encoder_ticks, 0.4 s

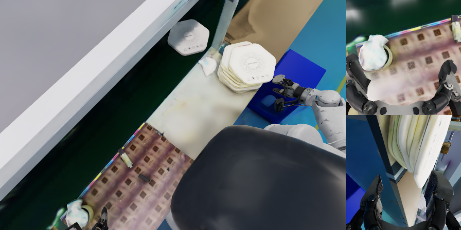R joints -146 -67 151 -80 -138 4 -52, 70 -669 69, 85 -12 -51, 51 -7 86, 74. L joints 110 -81 -121 -133 52 -29 -61, 350 339 156, 77 -23 -59, -27 -96 2, 120. Camera 198 19 967, 19 -24 -95, -78 -63 0
390,1280,3771,1137,481,2097,1456,74,3305,1131,671,531,2639,1713,1358,120

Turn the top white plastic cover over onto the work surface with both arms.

477,1270,3767,1223,528,2208,1389,25,3305,1131,671,531,2639,1713,1358,120
